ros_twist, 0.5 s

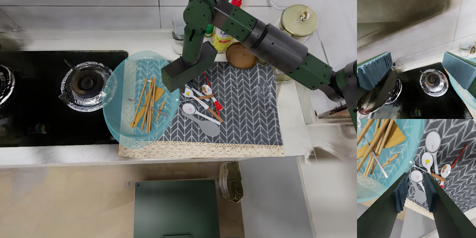R 503 -33 139, 0 0 -100, 56 -83 0, 25. L 458 377 419, 93 2 -36, -10 -95 -31, 86. Camera 226 19 682, 29 -4 -96, -3 -100 3

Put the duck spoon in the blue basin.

right_twist: {linear: {x: -0.025, y: -0.123, z: -0.050}, angular: {x: -0.02, y: 0.00, z: 0.34}}
right_gripper: {position: 0.026}
left_twist: {linear: {x: 0.000, y: 0.000, z: 0.000}, angular: {x: 0.00, y: 0.00, z: 0.00}}
left_gripper: {position: 0.086}
